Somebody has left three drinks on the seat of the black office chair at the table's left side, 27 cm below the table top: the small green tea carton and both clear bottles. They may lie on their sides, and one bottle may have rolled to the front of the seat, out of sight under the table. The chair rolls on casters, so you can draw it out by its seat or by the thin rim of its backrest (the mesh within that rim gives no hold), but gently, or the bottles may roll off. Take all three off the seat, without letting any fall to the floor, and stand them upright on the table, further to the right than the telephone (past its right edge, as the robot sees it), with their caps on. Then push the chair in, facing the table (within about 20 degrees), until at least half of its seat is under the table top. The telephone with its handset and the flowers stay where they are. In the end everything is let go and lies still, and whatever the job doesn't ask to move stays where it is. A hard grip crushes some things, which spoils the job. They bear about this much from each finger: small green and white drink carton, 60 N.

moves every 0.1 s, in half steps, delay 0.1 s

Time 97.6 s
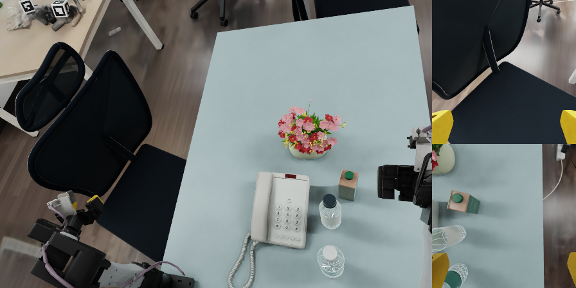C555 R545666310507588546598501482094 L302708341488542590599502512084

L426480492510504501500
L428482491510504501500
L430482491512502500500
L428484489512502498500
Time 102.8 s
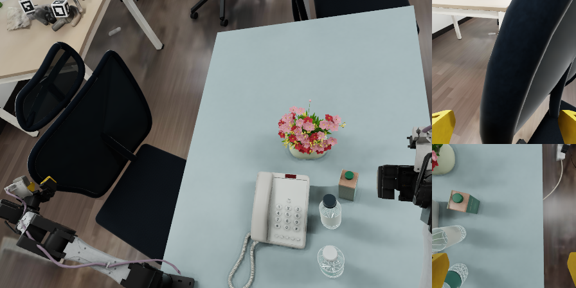C555 R545666310507588546598501482094 L236715372484526595599499517081

L488506514
L489504508
L490504503
L492504499
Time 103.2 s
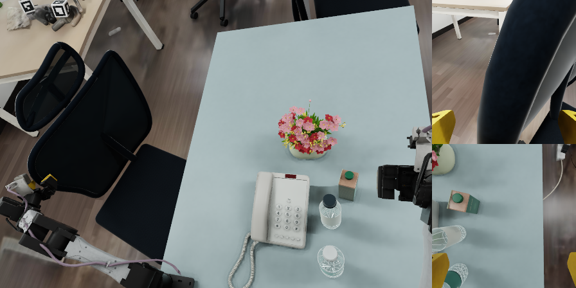C555 R545666310507588546598501482094 L236716374484526595599499517081

L492504497
L492504497
L492504497
L494504499
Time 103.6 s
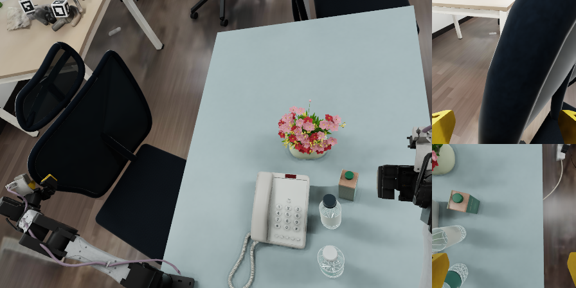C555 R545666310507588546598501482094 L235716374483526595598499518081

L496502499
hold
hold
hold
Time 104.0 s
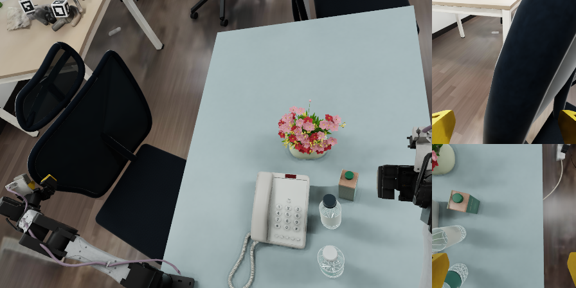C555 R545666310507588546598501482094 L235716374482527595598500519081

L500500500500500500460
L500500500500500500460
L500500500500500500460
L500500500500500500460
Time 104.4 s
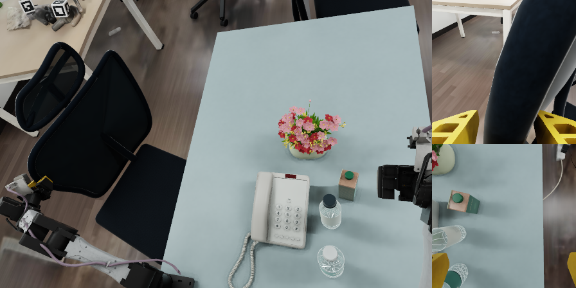C555 R545666310507588546598501482094 L235716374482526595598500519032

L500500500500500500469
L498500498502498498469
L500500500502500498470
L508502499
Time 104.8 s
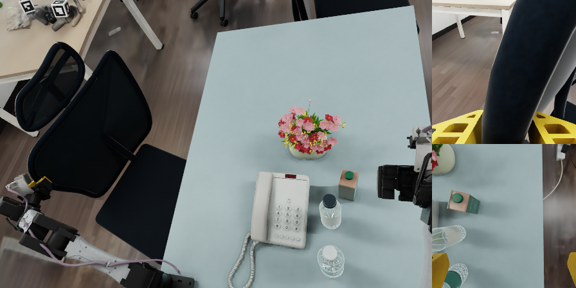C555 R545666310507588546598501482094 L235716374482526595598501519031

L514502500
L518502500
L526502501499498494490
L531502502499500490490
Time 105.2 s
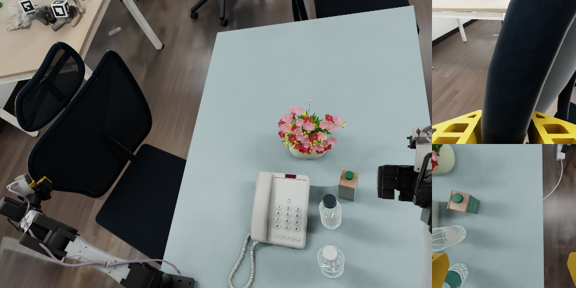C555 R545666310507588546598501482094 L235716374480524595598505519030

L536502501496500488490
L537502503498502486490
L535502505498502486490
L531502508498504486490
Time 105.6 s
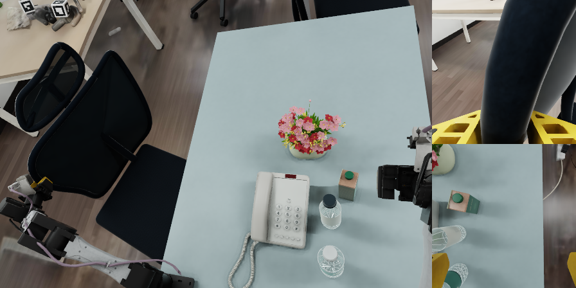C555 R545666310507588546598501482094 L236716373478524595598506521030

L531502508498504484490
L529502508498504486490
L529500508498504486490
L527500508498504486490
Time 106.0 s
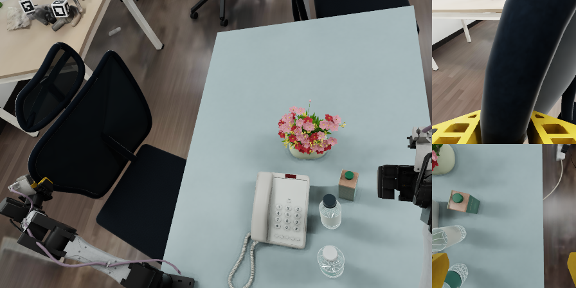C555 R545666310507588546598501482094 L236716373478525594597507521029

L524500511500506488490
L522498511500506488490
L520500512502506488490
L518498512503504490490
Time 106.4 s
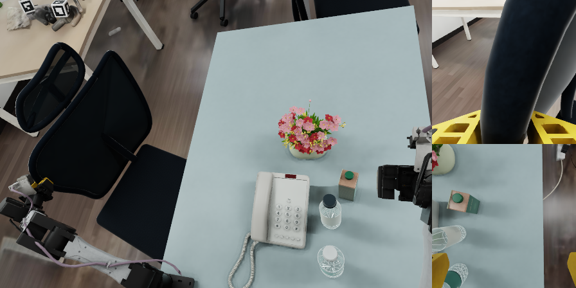C555 R545666310507588546598501482094 L237716372478526594597506521029

L518498512503504490490
L516500512503504490490
L515498510505504489490
L513498510505504489490
